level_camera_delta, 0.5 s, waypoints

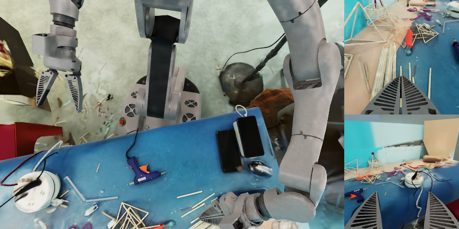R -361 585 151, -16 38 -91, -98 2 18, 119. L 110 732 -218, -56 76 -33, -51 0 86, 0. Base. Camera 765, 0 98 21, 100 0 0

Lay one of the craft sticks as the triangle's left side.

R500500500500500500501 L497481504498491502500 B500500500
